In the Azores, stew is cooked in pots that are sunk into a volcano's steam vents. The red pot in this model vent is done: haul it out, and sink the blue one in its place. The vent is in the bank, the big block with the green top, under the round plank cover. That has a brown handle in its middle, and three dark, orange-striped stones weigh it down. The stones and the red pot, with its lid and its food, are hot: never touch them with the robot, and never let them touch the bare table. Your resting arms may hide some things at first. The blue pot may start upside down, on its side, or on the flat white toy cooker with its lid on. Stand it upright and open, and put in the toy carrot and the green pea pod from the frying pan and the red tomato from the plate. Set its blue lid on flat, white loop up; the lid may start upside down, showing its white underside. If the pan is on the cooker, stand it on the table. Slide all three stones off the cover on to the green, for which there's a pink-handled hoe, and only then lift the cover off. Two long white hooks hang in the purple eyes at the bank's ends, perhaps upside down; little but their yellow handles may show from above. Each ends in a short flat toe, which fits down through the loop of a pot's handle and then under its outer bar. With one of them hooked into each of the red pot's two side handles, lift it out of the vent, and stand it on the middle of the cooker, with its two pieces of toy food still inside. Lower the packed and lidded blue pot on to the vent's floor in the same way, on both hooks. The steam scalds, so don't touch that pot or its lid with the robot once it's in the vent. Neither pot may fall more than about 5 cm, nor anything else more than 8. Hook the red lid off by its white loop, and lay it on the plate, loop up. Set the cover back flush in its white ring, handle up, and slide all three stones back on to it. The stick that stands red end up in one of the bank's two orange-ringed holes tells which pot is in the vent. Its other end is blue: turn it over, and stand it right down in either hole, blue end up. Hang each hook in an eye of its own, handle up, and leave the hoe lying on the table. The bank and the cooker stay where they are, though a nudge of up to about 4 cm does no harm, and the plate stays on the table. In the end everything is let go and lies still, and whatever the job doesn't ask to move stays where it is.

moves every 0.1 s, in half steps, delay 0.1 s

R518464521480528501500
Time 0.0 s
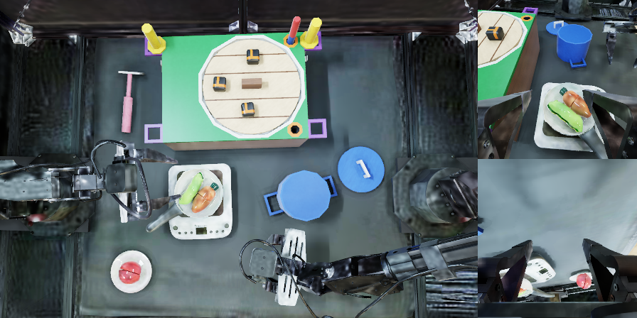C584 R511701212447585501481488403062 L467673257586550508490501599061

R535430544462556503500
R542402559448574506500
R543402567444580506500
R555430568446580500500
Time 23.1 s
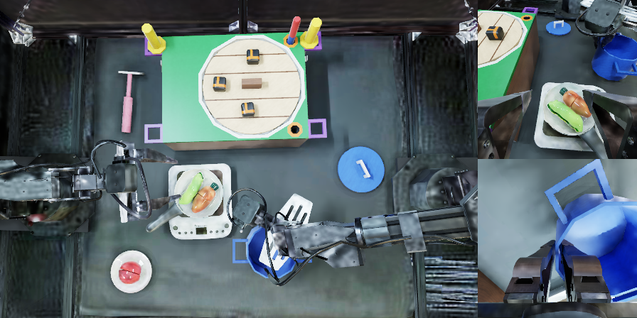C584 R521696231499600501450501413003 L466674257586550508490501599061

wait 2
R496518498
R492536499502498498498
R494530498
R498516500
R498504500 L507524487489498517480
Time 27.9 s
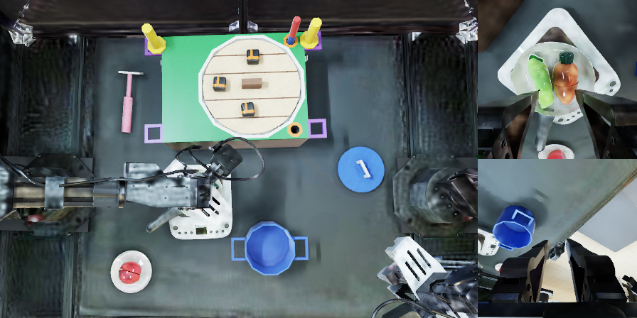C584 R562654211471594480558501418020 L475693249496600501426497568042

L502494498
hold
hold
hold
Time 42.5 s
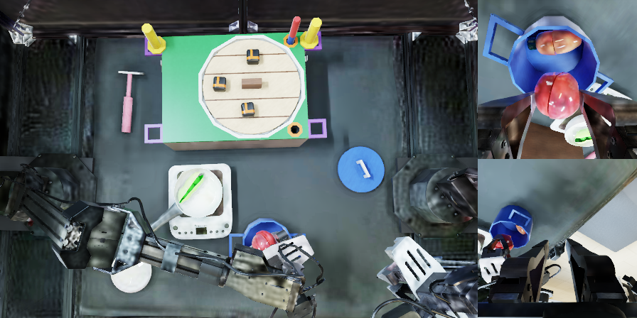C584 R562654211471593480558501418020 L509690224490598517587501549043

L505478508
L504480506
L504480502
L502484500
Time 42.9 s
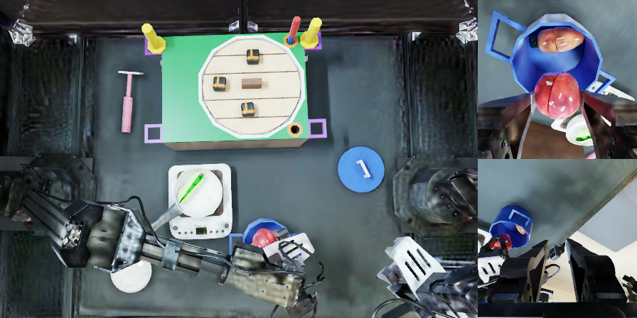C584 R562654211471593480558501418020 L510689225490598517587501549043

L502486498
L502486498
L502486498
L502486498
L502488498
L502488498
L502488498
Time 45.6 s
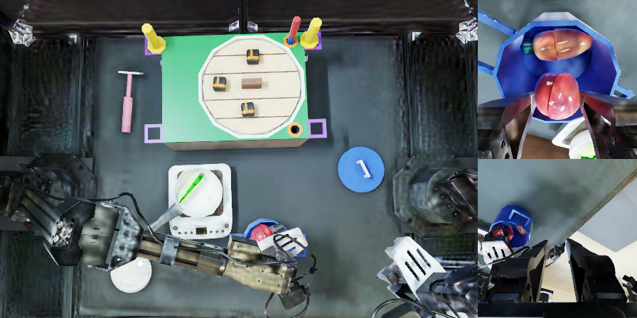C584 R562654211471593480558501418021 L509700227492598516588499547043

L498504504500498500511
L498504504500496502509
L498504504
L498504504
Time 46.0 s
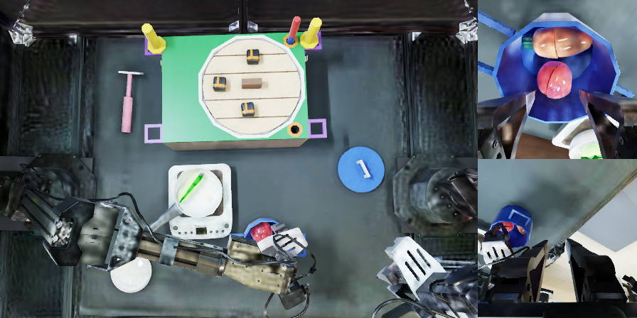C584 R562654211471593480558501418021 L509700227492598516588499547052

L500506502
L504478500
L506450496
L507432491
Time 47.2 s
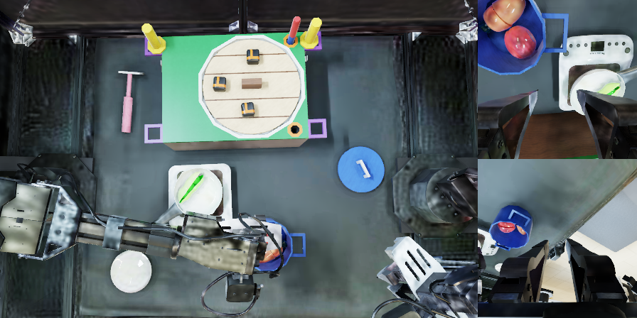C584 R562654211471593480558501418021 L495683236492599511600508501046

L410502561495570520500
L410504561498568522500
L412504561500564522500
L431534549501546518500
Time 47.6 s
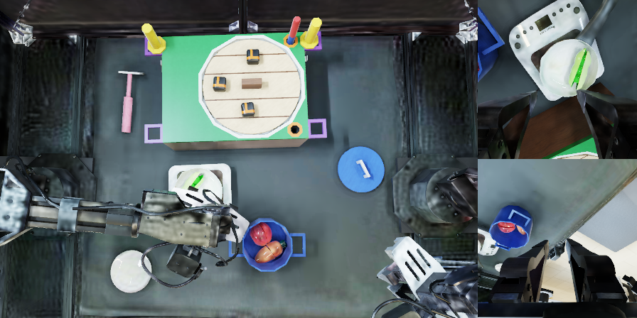C584 R562654211471593480558501418021 L479679248486598512586518452046

L449562538501530514500
L468582522501514510500
L477586516501506508500
L487564509501502508500
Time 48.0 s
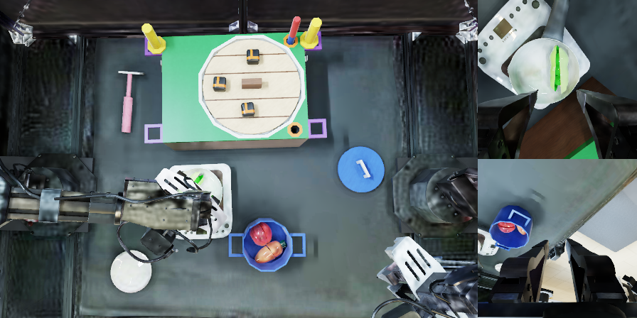C584 R562654211471593480558501418021 L471686254485598514575521438046

L490544507501500508500
L490532503501500510500
L490530503503500510500
L490530503503500510500
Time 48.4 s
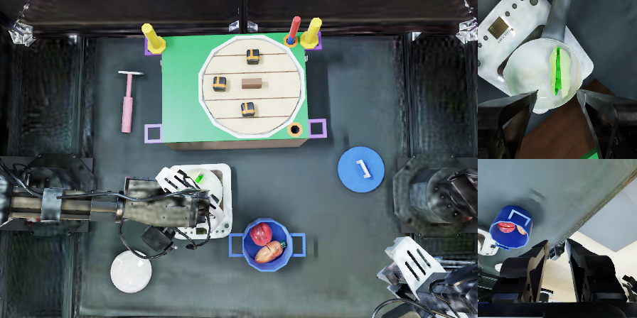C584 R562654211471593480558501418021 L471689254486598514575520437046

L490530503501500510500
L490528501501500510500
L490530503501500510500
L490528501501500510500
L490528503501500510500
L490528503501500510500
L490528503501500510500
L490528503501500510500
L490528503501500510500
L490528503501500510500
L490528503501500510500
L490528503501500510500
L490528503501500510500
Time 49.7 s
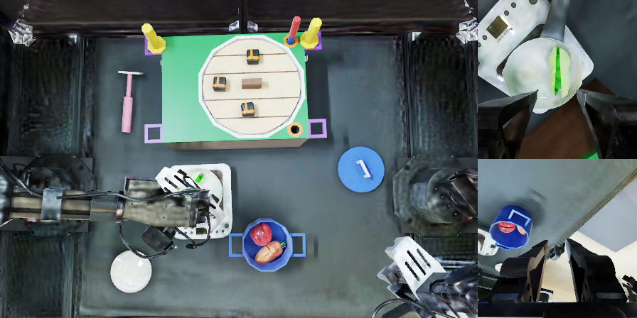C584 R562654211471593480558501418021 L471690254486598515575520437046

L492522503501500508500
L494514500
L496510500
L496510500
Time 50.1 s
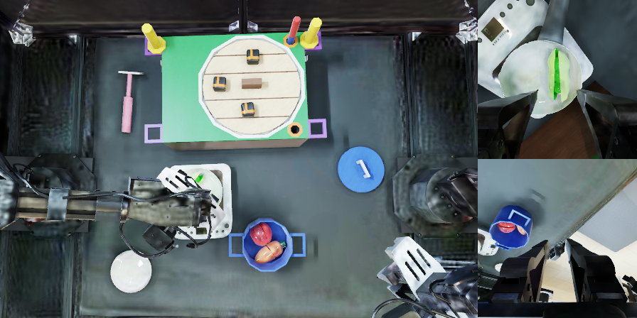C584 R562654211471593480558501418021 L470691255484598515575522437046

L496508500
L496504500
hold
hold
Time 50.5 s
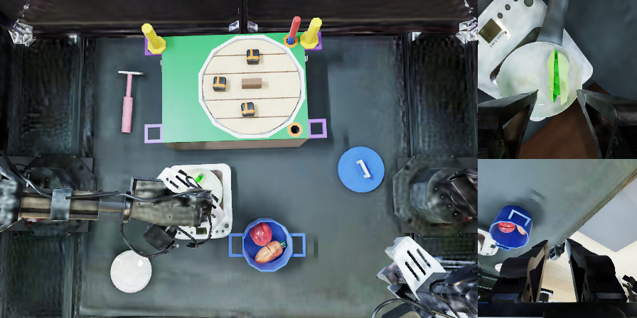C584 R562654211471593480558501418021 L470693255482597515574523437046

hold
L498516500500516502500
L498532502500530500500
L498542502500540500500
L498544500502544498500
L498544498502544498500
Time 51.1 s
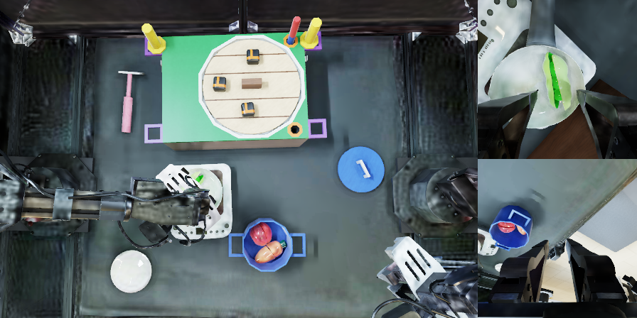C584 R562654211471593480558501418021 L469698256484597517562523425046

L498544498502544500500
L502530496500530500500
L502514494500514500500
L500506494
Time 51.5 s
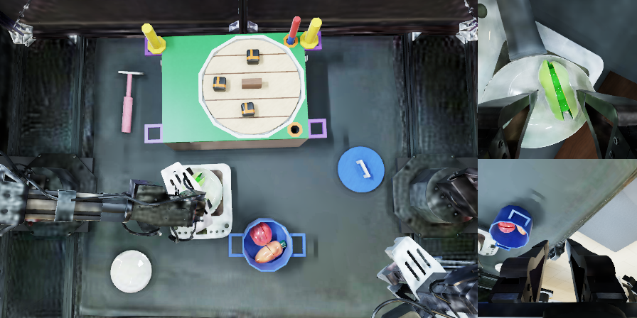C584 R562654211471593480558501418021 L469704256488597520545523414045

L498506494
L498506494500502500460
L500504494500502500460
L498504496502502500467
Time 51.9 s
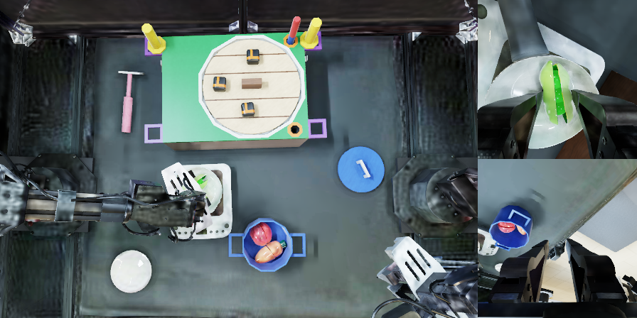C584 R562654211471593480558501418021 L469704256489597520544523413031

L500504496502502500470
L500504496500502500471
L498504496500502500471
L500490496
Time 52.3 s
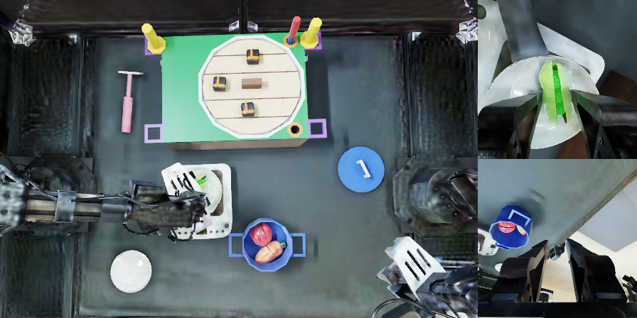C584 R562654211471593480558501418021 L469704256489597520544523413029

L502476498
L504466498
L510454495
L510426493
L506404496
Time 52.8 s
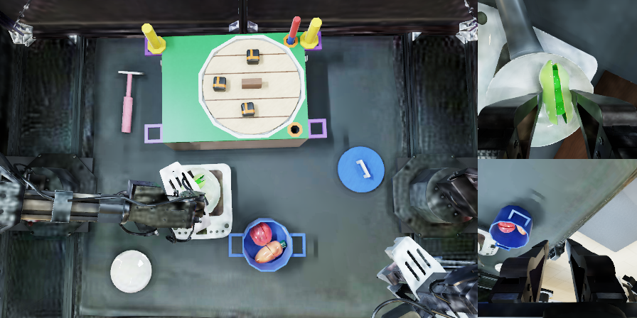C584 R562654211471593480558501418021 L468700256486597521543525413029

L542418469491498491490
L580444440483498487490
L605466420479498483490
L610474412477500484490
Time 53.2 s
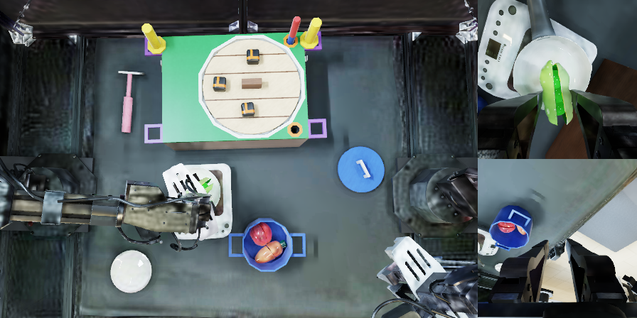C584 R562654211471593480558501418021 L476689252490598515545518413029

L610476410477498486490
L610476410477498486490
L610474410477498484490
L610474408477498484490
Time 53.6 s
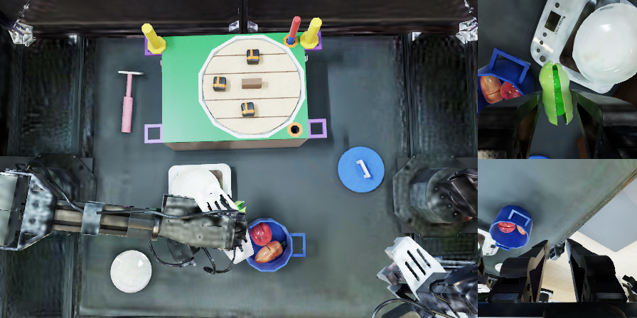C584 R562654211471593480558501418021 L492687240496600504547505412029

L604480412477496484490
L596486417479496483490
L564510441485498489490
L533528463491500493490
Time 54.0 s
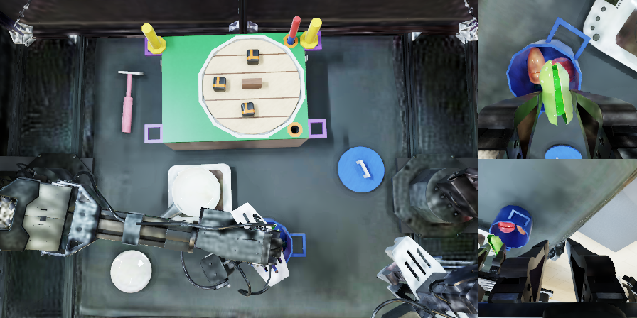C584 R562654211471593480558501418021 L511688226504599490548490413029

L515520481496498494490
L507500485498500494490
L503492486
L501490488
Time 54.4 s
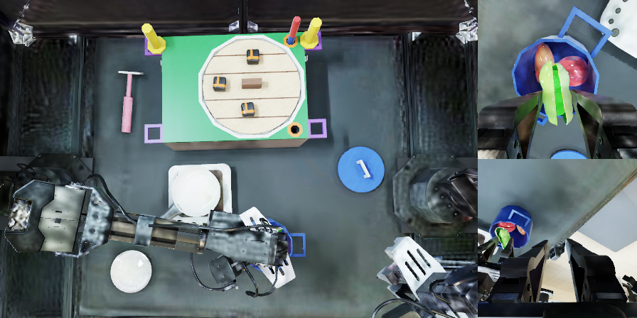C584 R562654211471593480558501418021 L514692224506599488548487414029

L501490488
L501490488
L501488488
L501488488
L501488488
L501488488
L501488488
L501488488
L501488490
L502488496
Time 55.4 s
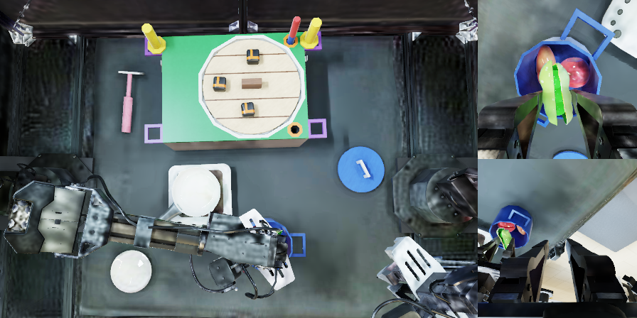C584 R562654211471593480558501418021 L513692223506599488548487413029

L502488498
L502488498
L502490500
L502490500
L502490500
L502490500
L502490500
L502490500
L502490500
L502494500
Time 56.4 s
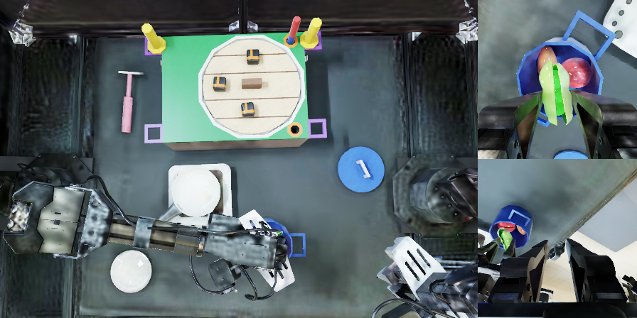C584 R562654211471593480558501418021 L514692223506599488548486413029

L502494500
L502494500
R497524548500534494505 L504512498
R493548595497566488505 L506532494
R493562629495588484500 L505552492
R498566635495594484500 L501564492
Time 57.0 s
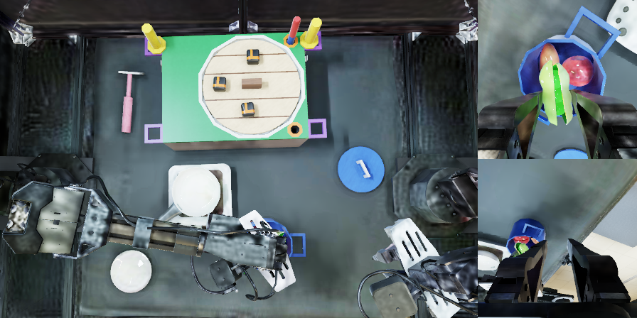C584 R561659221471595486536497407024 L515692222509599487548485413029

R509566628495594482500 L499576490
R515566621495594482500 L499580490
R522566613495592480500 L495562492
R528566608495592480500 L494542496
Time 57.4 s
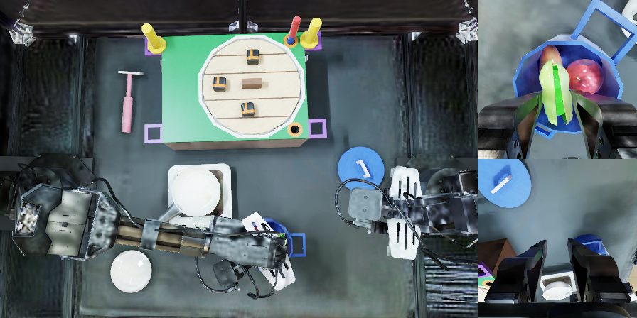C584 R561670244476597499478493403024 L516700221510599487548484413029

R535568600492592478500 L494528500
R541568595490592477500 L492528501
R544568587488592475500 L492526501500500506514
R548568581488592473500 L492526501500500506507
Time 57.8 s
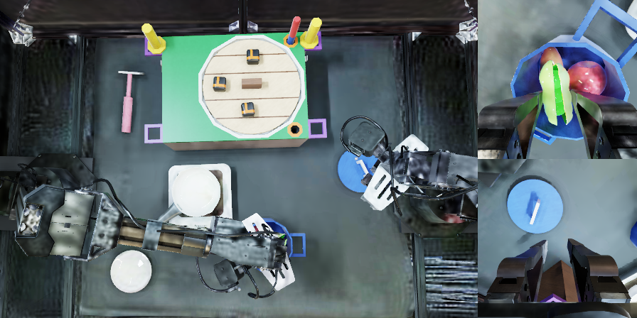C584 R567681262489599504428495431024 L516701220510599487547484413029

R534572550493558480500 L492496505500500506506
R519576519495524490500 L491466509
R508576499 L491438511
R506576498 L495416512
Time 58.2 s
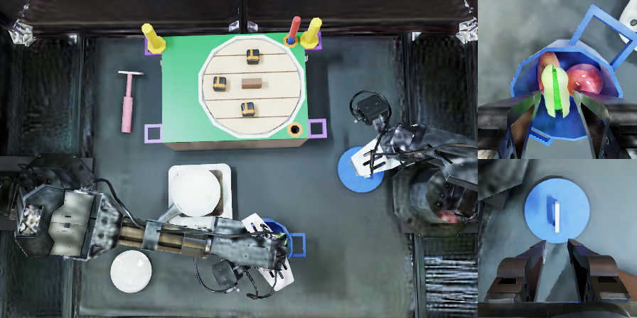C584 R571693270499600501410500457024 L514699220506599488548486413036

R506550498 L455430515500474506500
R506526498 L413450520501448514500
R506510496 L381466519503430518500
R506506496 L371470515505424518500
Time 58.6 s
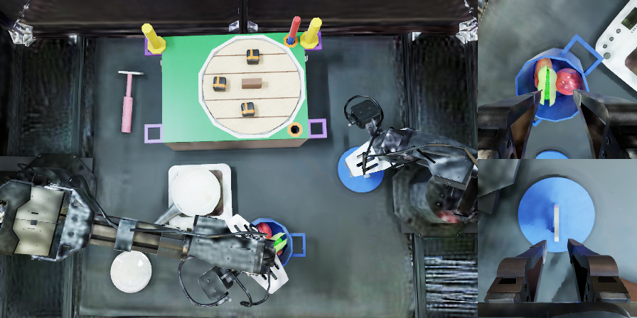C584 R571700271499600501409500458024 L508688222505599488561487422036

R508504497 L368470508505422516500
R506504498 L368472508505420512500
R506504496 L374472505503420508500
R506504496 L380472505502418506500
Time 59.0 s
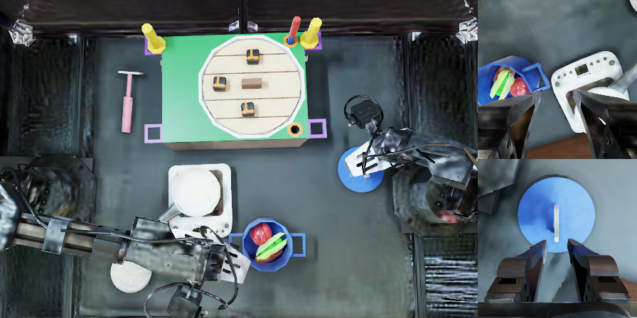C584 R571700271499600501409500458024 L482679224502600492595495468036

R506504496 L386470498500418502500
R506504498 L391470496498420498500
R506504498 L397466489494422494500
R506504498 L403466485489422491500
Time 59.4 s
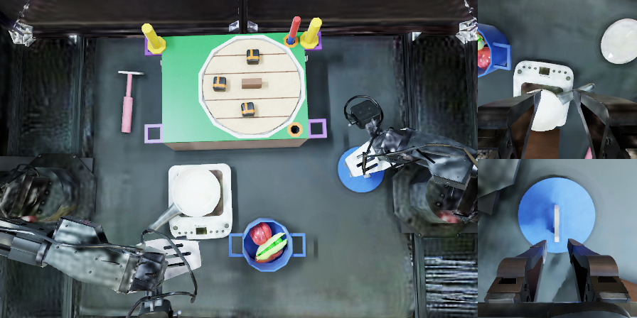C584 R571700270499600501409500458024 L462671223508599493597494522036

R506504498 L408462477483424489500
R506504498 L412460470479428487500
R504502498 L413456456471434490500
R504502498 L414452446467440490500
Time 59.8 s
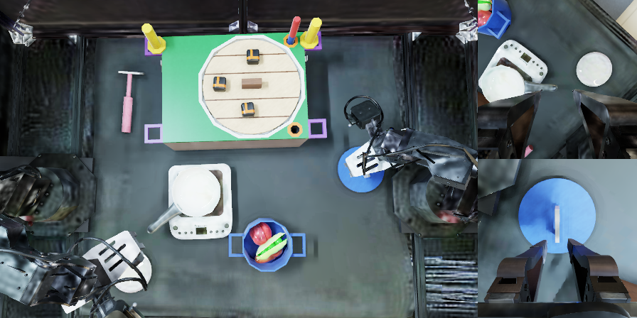C584 R572700270499600501409500458024 L445660218522597488573492567036

R504502498 L447474462480466495500
R504502498 L481498481494490498500
R504502498 L506518498
R504502498 L510520501506500504500
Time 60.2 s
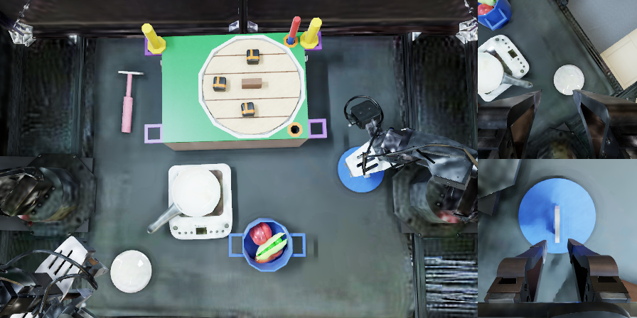C584 R572701270499600501409500458024 L435653211530593479559499581036

R504502498 L510520501506500504500
R504502498 L510520501506500506500
R504502498 L510520499506500506500
R504502498 L510520499506498506500
R504502498 L510520499506500504500
R504502498 L510520499506500506500
R504502498 L510520499506500506500
R504502498 L510520501506500504500
R504502498 L510520499506500504500
R504502498 L510520497506500504500
L510520499506500506500
L510520499506500506500
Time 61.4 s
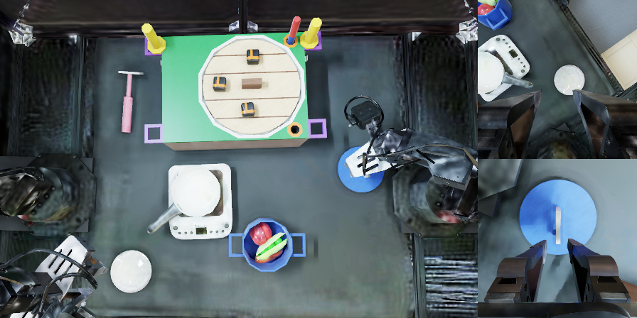C584 R572701270500600501409500458024 L435653212531593479558499581036

L510520499506500506500
L510520497506500504500
L510520499506500506500
L510520497506500506500
L510520499506500504500
L510520497506500504500
L510520497506500506500
L510520497506500506500
L510520497506502506500
R498512500 L510520497506502504500
R498526500 L510520497506500504500
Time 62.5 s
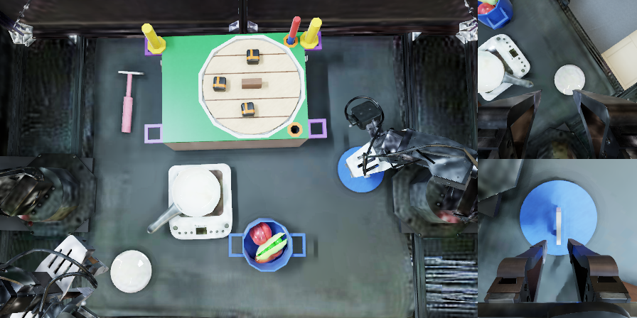C584 R572701270500600501409500458024 L435653212531593480558499582036

R500538500 L510520497506500506500
R502540498 L510520497504502506500
R500540498 L510520497504502506500
R500540498 L510520497506500504500
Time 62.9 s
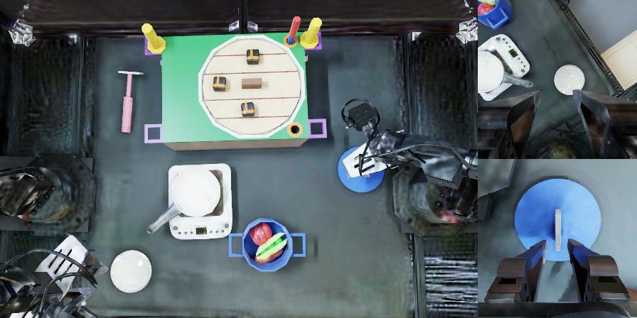C584 R572706270499600501409500458024 L435653212531593479558499581036

R502528498 L512520499506500504500
R502514496 L512520499506500504500
R502506496 L510520499506500504500
R502504496 L510520499506500506500
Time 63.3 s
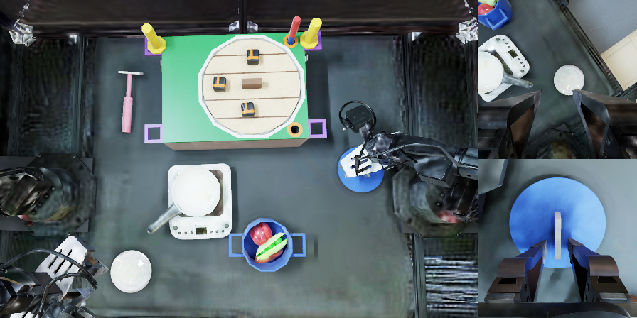C584 R572710270499600501409500458024 L435653212531593479558499581036

R502504496500500498476 L510520499506500506500
R502504496500500498476 L510520499506500506500
R500502498500498500487 L510520499506500504500
R502504498 L510520497506500504500
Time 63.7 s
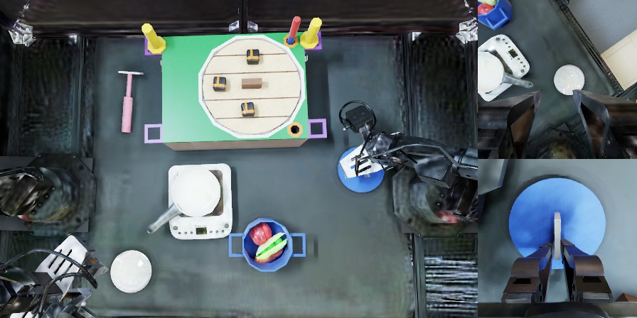C584 R572710270499600501409500458005 L435653212531593479558499581036

R502504498 L510520499506500506500
L510520497506500506500
L510520497506500506500
L510520497506500504500
R502502498 L510520497506500504500
R502502498 L510520497506500506500
R502502498 L510520497506502506500
L510520497506502506500
L510520497506500506500
L510520497506502504500
R502502498 L510520499506500504500
L510520497506500506500
L510520499506502506500
L510520499506502506500
L510520497506500504500
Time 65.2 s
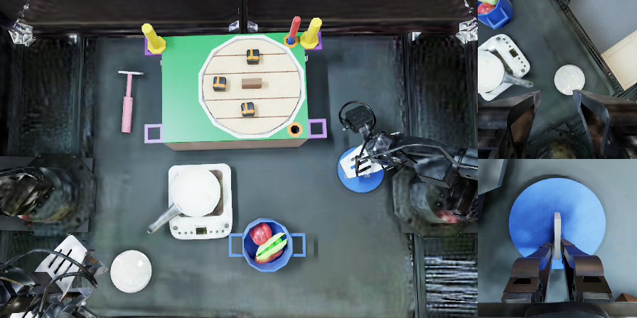C584 R572710270499600501409500458005 L435653212531593480558499582036

L510520497506500504500
L510520499506500504500
L510520499506502506500
L510520499506502506500
L510520497506500506500
L510520497506500504500
L510520499506500504500
L510520499506500504500
L510520499506500506500
L510520499506500506500
L510520499506500506500
L510520497506500504500
R500480500 L510520497506500504500
R500460498 L510520497506500506500
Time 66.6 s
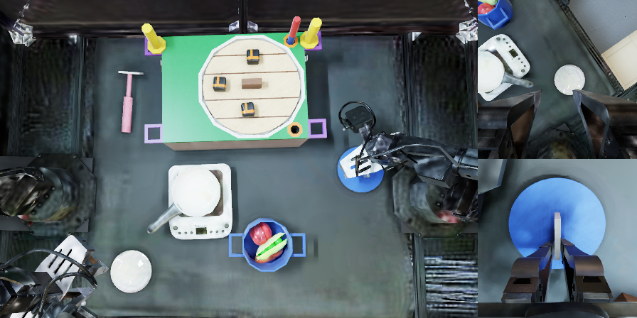C584 R572710270499600501409500457005 L435653212531593480558499582036

R498434500 L510520497506502506500
R492418505 L510520497506502506500
R452422477498504502496 L510520497506500506500
R414434450496508502496 L510520499506500504500
